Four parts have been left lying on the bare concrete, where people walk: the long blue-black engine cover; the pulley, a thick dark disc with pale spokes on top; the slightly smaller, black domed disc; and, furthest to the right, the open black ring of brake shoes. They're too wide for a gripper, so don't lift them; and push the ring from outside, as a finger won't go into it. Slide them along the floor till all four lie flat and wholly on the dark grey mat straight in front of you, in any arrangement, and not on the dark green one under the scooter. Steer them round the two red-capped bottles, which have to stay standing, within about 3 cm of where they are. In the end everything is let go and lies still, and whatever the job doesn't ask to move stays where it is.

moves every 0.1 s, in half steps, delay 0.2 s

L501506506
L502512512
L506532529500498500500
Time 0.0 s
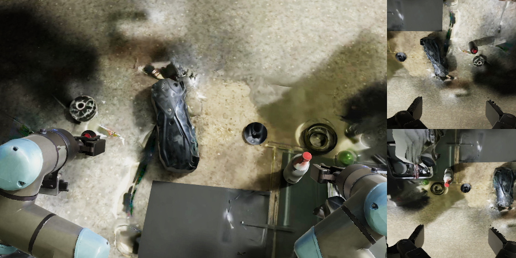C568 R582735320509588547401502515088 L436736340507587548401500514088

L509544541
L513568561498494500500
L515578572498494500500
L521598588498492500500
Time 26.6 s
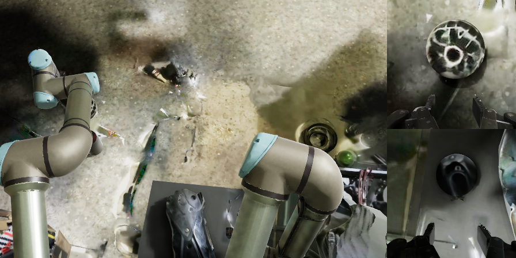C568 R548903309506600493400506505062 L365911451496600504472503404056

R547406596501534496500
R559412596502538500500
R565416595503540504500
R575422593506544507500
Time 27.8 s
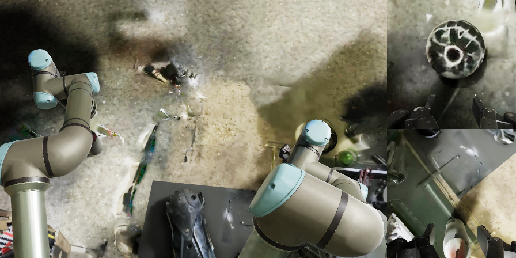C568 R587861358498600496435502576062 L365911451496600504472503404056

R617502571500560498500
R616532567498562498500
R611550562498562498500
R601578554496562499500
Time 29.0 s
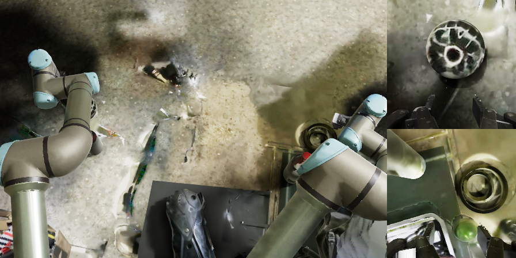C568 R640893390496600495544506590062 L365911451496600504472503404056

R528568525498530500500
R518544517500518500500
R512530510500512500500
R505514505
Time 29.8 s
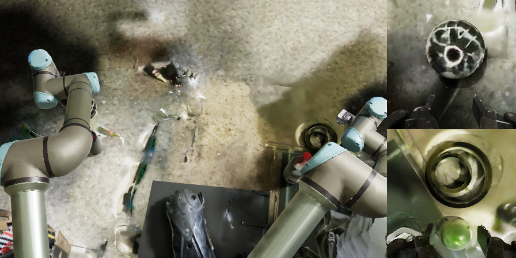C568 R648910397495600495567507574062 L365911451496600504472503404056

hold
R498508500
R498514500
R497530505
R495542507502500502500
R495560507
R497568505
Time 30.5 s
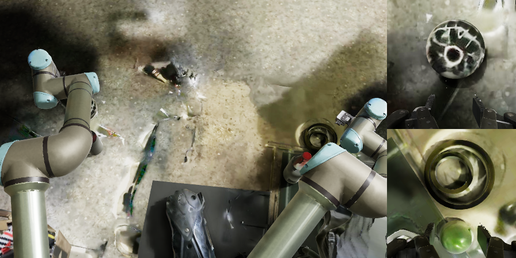C568 R648914397494600495567507574062 L365911451496600504472503404056

R500566502
R500558502
R500542500
R500532500
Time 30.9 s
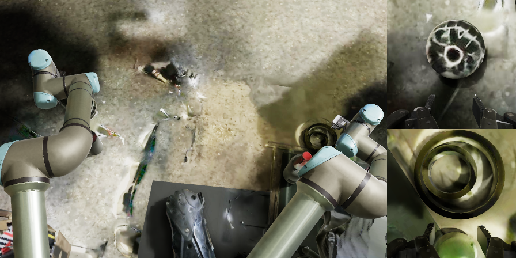C568 R647925398494600496567507574062 L365911451496600504472503404056

R497518505
R493512508
R490504510
R488502511
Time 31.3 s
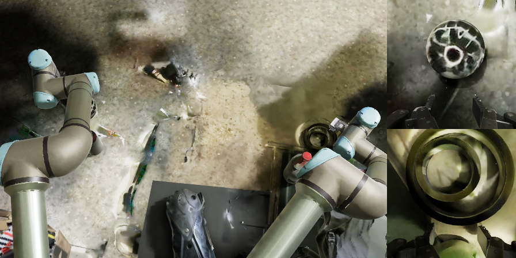C568 R647931398494600496567507574062 L365911451496600504472503404056

R490498512502496500500
R490500512502492500500
R489500515502488500500
R488498519500486500500
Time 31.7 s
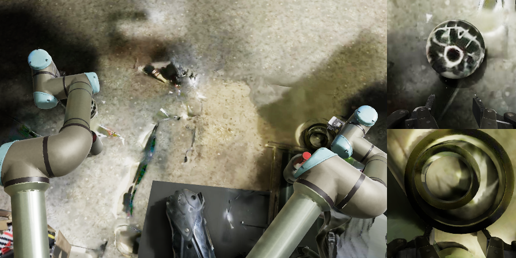C568 R645931400494600496566507575062 L365911451496600504472503404056

R482500522500482500500
R481500526502478498500
R472500532504474497500
R469498535504470497500
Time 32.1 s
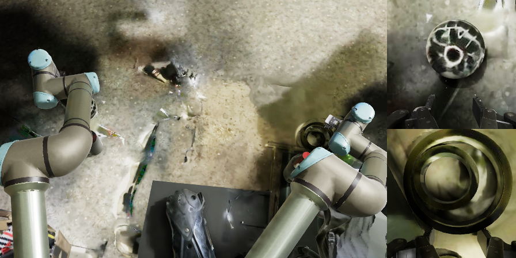C568 R643931403494600497558506581062 L365911451496600504472503404056

R457498540504466499500
R452498543502466500500
R440500543502464500500
R434498545504464499500
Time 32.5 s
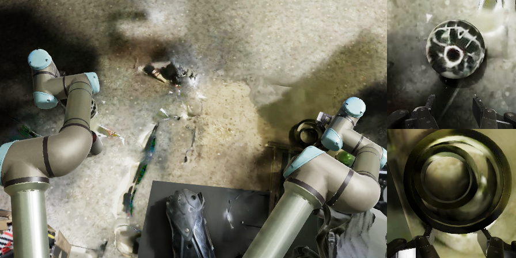C568 R637931410496600498542504591062 L365911451496600504472503404056

R423498541504462499500
R417498542504462499500
R410498537502460500500
R407498534502460502500
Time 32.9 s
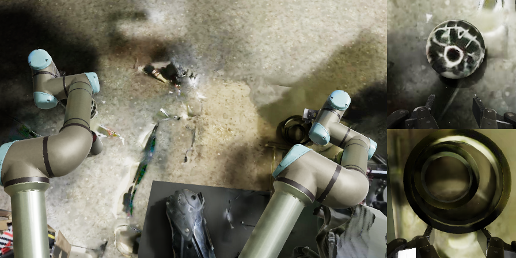C568 R624931417497600499520502598062 L365911451496600504472503404056

R405498526502460502500
R405498522500460502500
R406494520500458502500
R406494518500456502500
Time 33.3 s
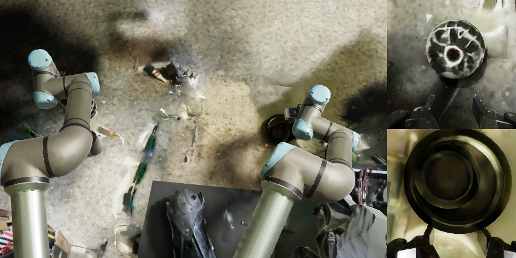C568 R607931422496600499495501600062 L365911451496600504472503404056

R404494510501452504500
R403494506499448504500
R404494500499442504500
R403494496498438502500
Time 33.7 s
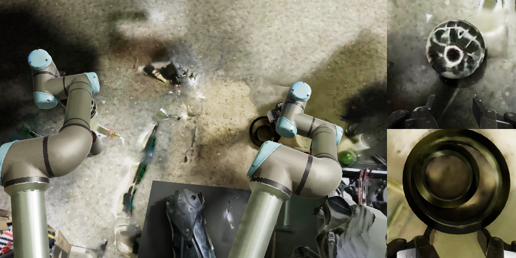C568 R590931425495600498466500594062 L365911451496600504472503404056

R403494488498434502500
R406492483496434503500
R410492470496434503500
R414492463496434501500
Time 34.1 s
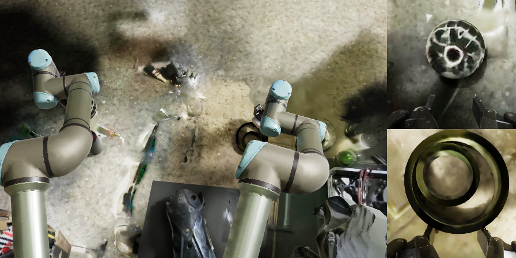C568 R572931423494600494433500574062 L365911451496600504472503404056

R420492449498436500500
R425492444498440500500
R437494432500448500500
R444494428502454500500
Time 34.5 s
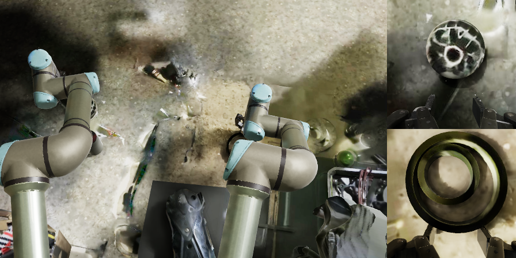C568 R557930415496599489409501541062 L365911451496600504472503404056

R458494419504464499500
R464494416504468499500
R475494411504476499500
R479494410504478501500
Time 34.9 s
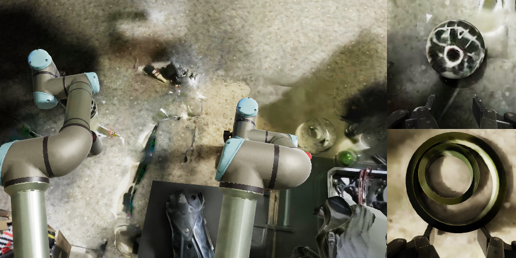C568 R547930401499599490401501514062 L365911451496600504472503404056

R487494411504484501500
R491494408506486501500
R497494409506492501500
R499494406504492501500
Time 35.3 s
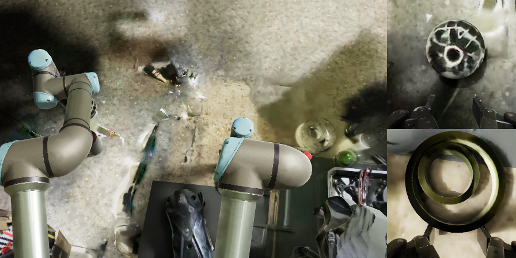C568 R543930383500600492400500501062 L365911451496600504472503404056

R501496408502494500500
R503496409502494500500
R505496407504496499500
R507496407
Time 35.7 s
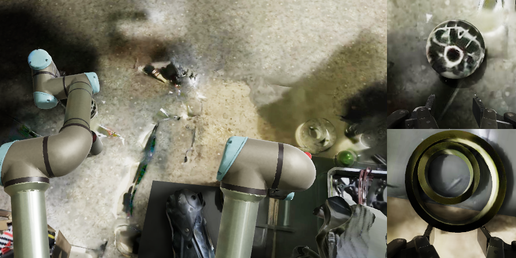C568 R543930366500600494400500496062 L365911451496600504472503404056

R505496407502496500500
R507496409
R506498413
R509500416
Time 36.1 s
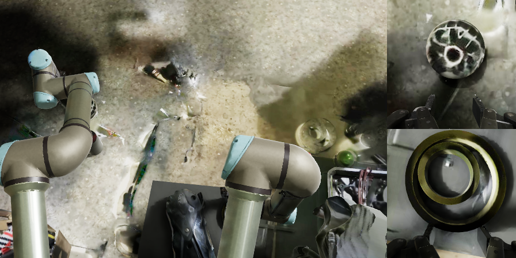C568 R544929349500600496400500494062 L365911451496600504472503404056

R506500433500498500500
R507500445
R503500465
R503500475
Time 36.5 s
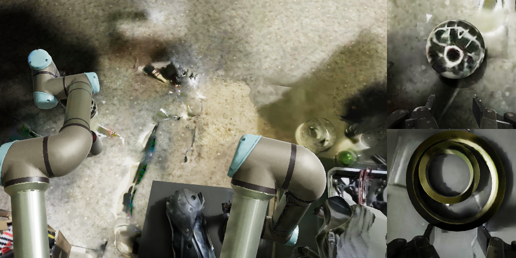C568 R545929335500600496400500493062 L365911451496600504472503404056

R501498496
R500498510
R501498514
R500496510
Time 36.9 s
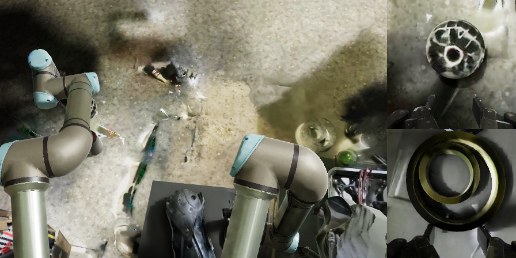C568 R545929331500600496400500493062 L365911451496600504472503404056

R501496504
R501498504
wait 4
R501490504502500500525 L500506498
R499484506502500500525 L502512498500498500500
